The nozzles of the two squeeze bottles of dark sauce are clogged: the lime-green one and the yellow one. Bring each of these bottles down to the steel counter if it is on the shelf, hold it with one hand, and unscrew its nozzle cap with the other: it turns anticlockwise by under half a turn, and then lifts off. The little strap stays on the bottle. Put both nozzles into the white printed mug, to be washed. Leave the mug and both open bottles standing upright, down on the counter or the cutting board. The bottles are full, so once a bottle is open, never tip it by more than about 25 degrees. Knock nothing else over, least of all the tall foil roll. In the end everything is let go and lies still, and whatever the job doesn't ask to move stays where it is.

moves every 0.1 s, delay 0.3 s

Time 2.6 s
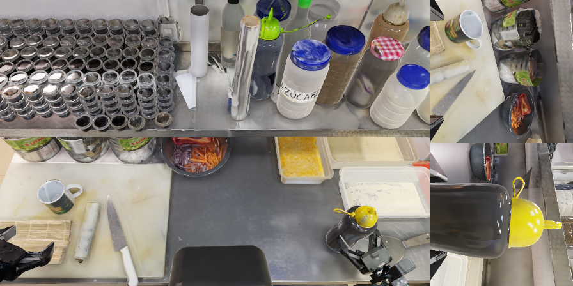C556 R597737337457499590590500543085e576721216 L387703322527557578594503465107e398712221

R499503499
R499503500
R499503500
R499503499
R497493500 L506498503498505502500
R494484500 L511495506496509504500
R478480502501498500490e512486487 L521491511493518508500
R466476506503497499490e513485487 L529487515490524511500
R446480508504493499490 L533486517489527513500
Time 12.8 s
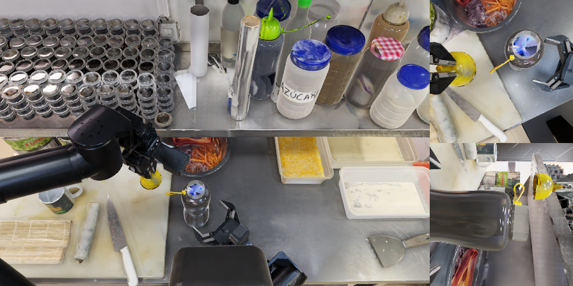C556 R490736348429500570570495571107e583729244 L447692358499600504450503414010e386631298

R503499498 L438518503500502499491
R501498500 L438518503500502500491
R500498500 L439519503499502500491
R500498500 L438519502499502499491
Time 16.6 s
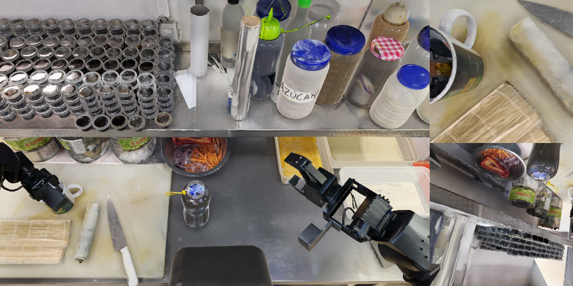C556 R540663355432521571460409490107e628675253 L367744364499600505436503423018e373657288

R511432527523495466500 L502439501502500499513
R508435532520496469500 L502437498502500499513
R502443541515498473480 L502436494503500499532
R498449548511499476480 L502434491503500499525
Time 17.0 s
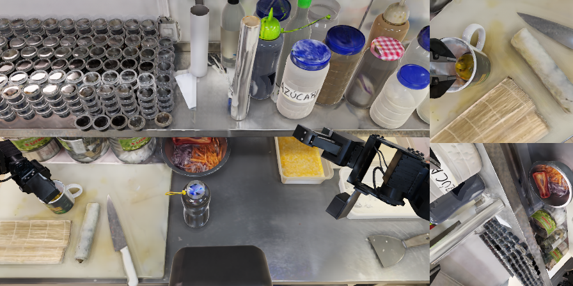C556 R546637365439530574424451457107e628650266 L367725363499600503436501423022e372654284

R495459547507500480474 L502439492502501499534
R495465544505501483485 L502443493502501499522
R496477532503501489488 L501460495502500499519
R497486520502501493494 L501474498502500500510
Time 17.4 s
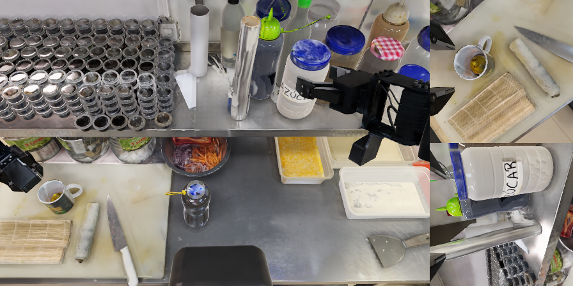C556 R546616382449537577415488449084e617623277 L367701359499600503436502423059e370651278

R500495510501500497500 L501488498501500500505
R500498503 L501494500
R501499501
R501499501
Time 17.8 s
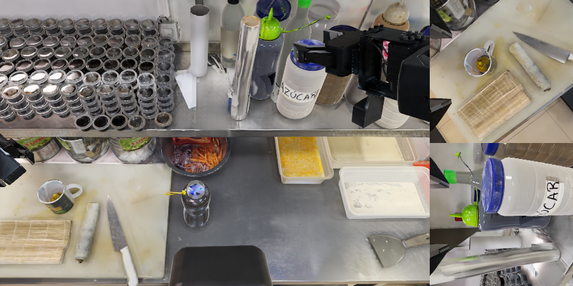C556 R545610391453541578414500449072e607612282 L367689357499600505436503423078e370649277

R502499501
hold
hold
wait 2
R495504508502501501500
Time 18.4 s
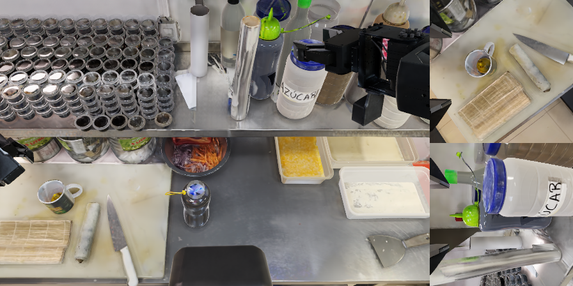C556 R545609392454541579414500449072e607612284 L367689357500600505436504423078e370649276

R491508515503502501500
R480520527505502503500
R472525539508503504500
R471531541506502503500
R473528540505501503500
R478520535503500502500
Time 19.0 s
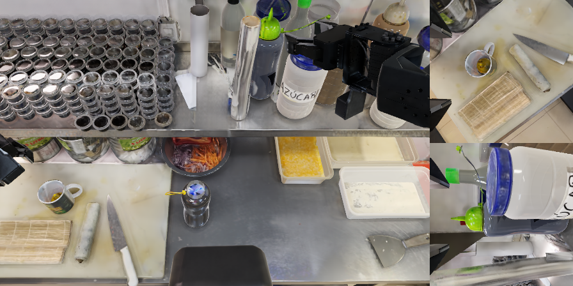C556 R539613403456529585411500454072e605614288 L367689357500600505436504423078e370649276

R482516532501500501500
R487507524
R490506516
R495502508500500500471
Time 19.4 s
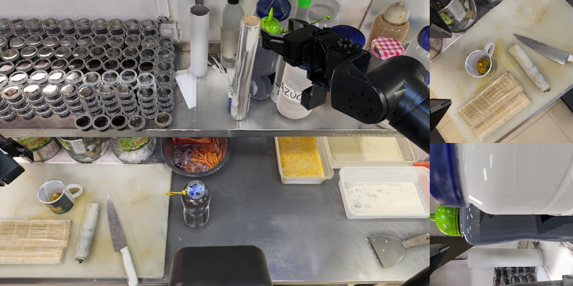C556 R531620418455523587411500454072e600616298 L367688357500600505436504423078e370649276

R497501503500500500471
R499500501500500500481
R500500500500500500488
R500500500500500501488
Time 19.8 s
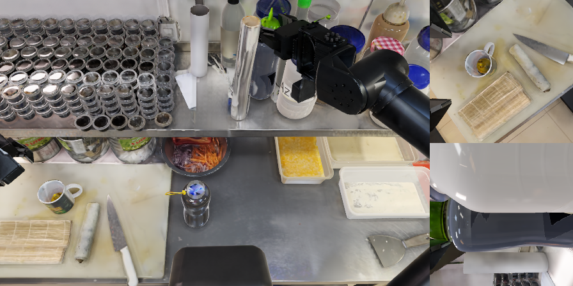C556 R528621422455523587411500454055e596616302 L367688357500600505436504423078e370649276

R500500500500500500488
R500490500
R500480499
R500466490
R500453481503500502490
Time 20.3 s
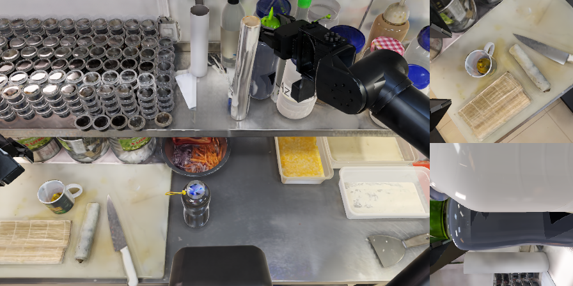C556 R528621422455524586411500454055e595615302 L367688357500600505436504423078e370649276

R500447475504500502490
R501450472504500502490
R503458475504500502490
R503464478504500501490 Le501493499
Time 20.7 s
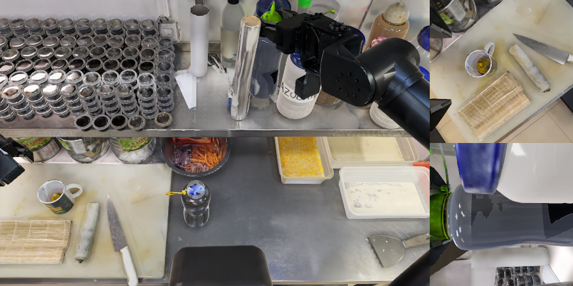C556 R528612416456527586411500454055e594611299 L367688357500600505436504423078e370649276

R502473482503500501490 Le501492499
R502476483503500502490
R501479484503500502490
R501480484503500501490
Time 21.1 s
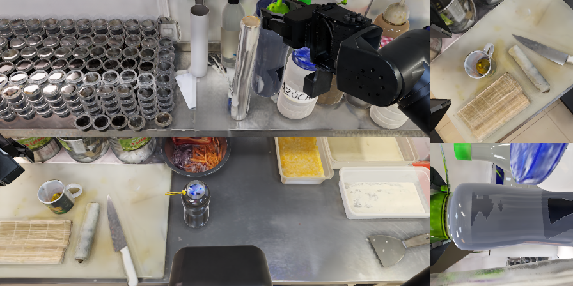C556 R529603409456526586411500454055e596608293 L367688357500600505436504423078e370648276

R501481484
R501481483503500501490
R503483482503500501490
R504485480503499502490 Le502491499
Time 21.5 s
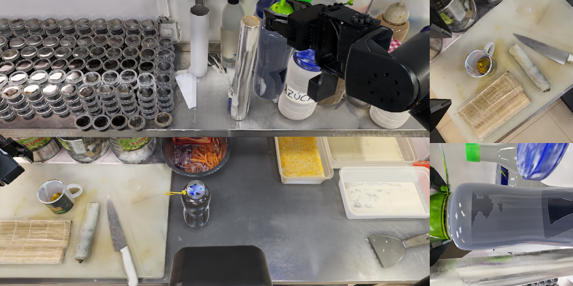C556 R530600403456526586411500455055e598607289 L367688357500600505436504423078e370647276

R506486478503500502490 Le502490499
R506487476 L498499499
R505488468503498501490
R506490462503496501490
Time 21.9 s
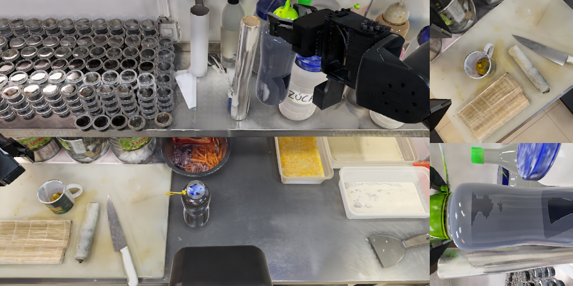C556 R531599396456525586411500455055e602608285 L367688357500600505436504423078e370646276

R503500452503487502490e531525481
R499509444503480502490e536536482
R497523448502480502490 Le502490499
R496531456502481502490 Le503489499
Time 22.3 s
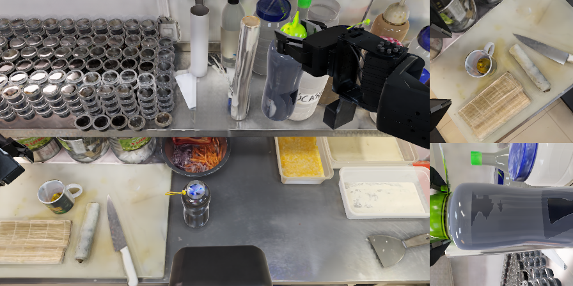C556 R532601382449525582415501447055e610614278 L367689357500600505436504423078e370644276

R493541469502485502490 L509499498500502501500
R492548479502490502490 L521499499500505500500
R490555485501492503490 L539498498499510500500
R489559487500492502490 L553498498499513500500
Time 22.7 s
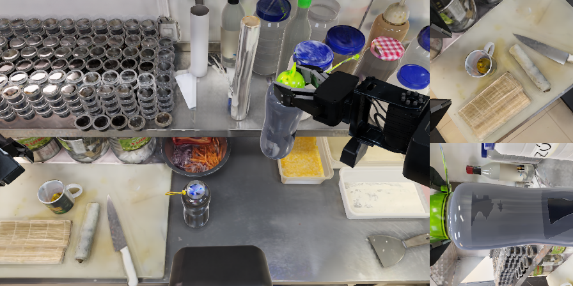C556 R530617364428525565433501426055e622630273 L369689357500600505436504424078e371642276

R489559489500492502490 L560497497500515500500
R488559488500492502490 L560497497500515500500e508477504
R488557488500494502490 L559498497499515500500e512472508
R487556488499495502490 L556499495498514502500
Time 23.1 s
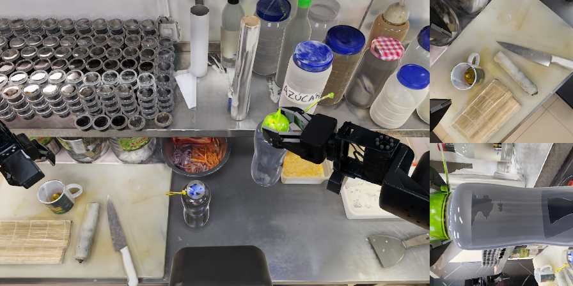C556 R525642359421524556442501418055e627644271 L388688356500600504424503435078e372640276

R485559487499496502490 L557500494498514501500
R483565485500496502490 L558500495498515500500
R482566484499497502490 L557500495498514500500
R482564483498499502490 L557500495498514501500
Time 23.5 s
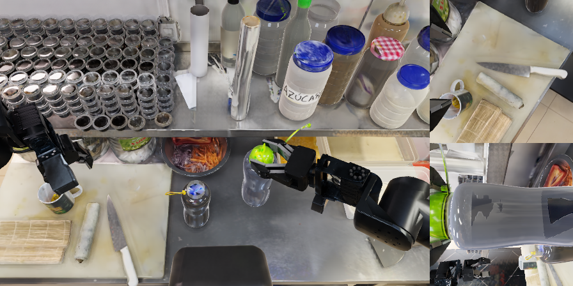C556 R520668355417524551448501414055e629653270 L412686354501600504412502453078e377631280

R485558485 L557500495499514501500
R487553487 L557501495498513501500
R493541493 L552501495498512501500
R497532496 L547501496499512501500e526489523
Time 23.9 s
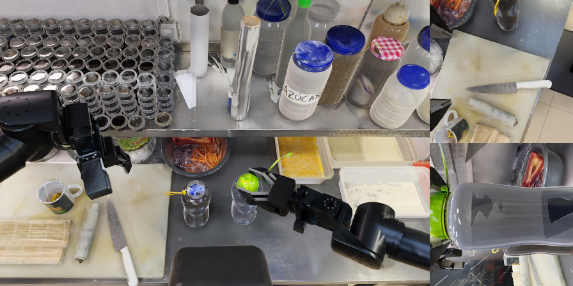C556 R514694349416523549450501414055e628657275 L437685353501600503404502473078e385623289

R498518499 L532501497499508501500e518494516
R498509500 L520502497498504500500
R498502499 L507502499
hold
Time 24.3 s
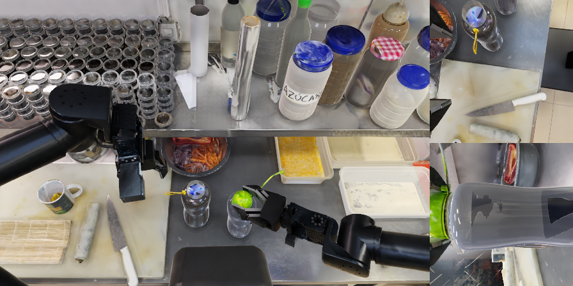C556 R513709348416524549450500414055e626657283 L456685351500600501401500490078e395618297

L498502500
L498501500
L498501500
L497501500
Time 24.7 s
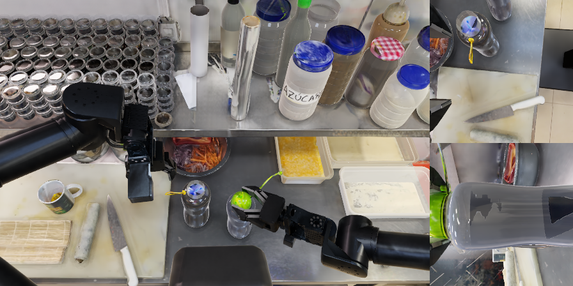C556 R513709348416522549450500413055e625658284 L459685351501600500400501491078e397617299

hold
hold
hold
hold
